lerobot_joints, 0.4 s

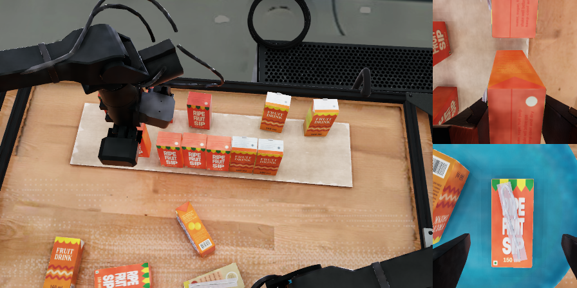R joints 19 106 78 -60 -15 -80, -152 -153 92, -26 -5 -96, -17 99 0, 71. L joints 31 112 95 -73 0 31, 188 148 125, -1 0 -100, -100 0 1, 29. Camera -160 -30 848, 42 2 -91, 8 -100 1
{"right_j1.pos": 19.0, "right_j2.pos": 105.5, "right_j3.pos": 77.6, "right_j4.pos": -60.2, "right_j5.pos": -15.0, "right_j6.pos": -80.4, "right_grip.pos": 89, "left_j1.pos": 30.8, "left_j2.pos": 111.8, "left_j3.pos": 95.0, "left_j4.pos": -73.5, "left_j5.pos": 0.2, "left_j6.pos": 30.9, "left_grip.pos": 36}

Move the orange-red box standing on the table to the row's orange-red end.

{"right_j1.pos": 17.1, "right_j2.pos": 108.8, "right_j3.pos": 70.1, "right_j4.pos": -49.9, "right_j5.pos": -15.0, "right_j6.pos": -82.7, "right_grip.pos": 90, "left_j1.pos": 29.1, "left_j2.pos": 115.8, "left_j3.pos": 94.0, "left_j4.pos": -68.9, "left_j5.pos": -0.1, "left_j6.pos": 29.7, "left_grip.pos": 17}
